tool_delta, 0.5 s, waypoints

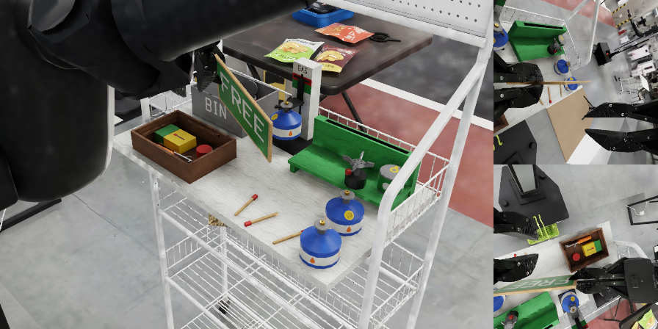R -94 408 816, -6 91 41, 90 -13 42, 26. L -53 444 934, 52 56 -64, -84 23 -48, 5. Camera 720, 0 57 82, 100 0 0

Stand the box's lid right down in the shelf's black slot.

R521540478497496489501 L501518517503502498495
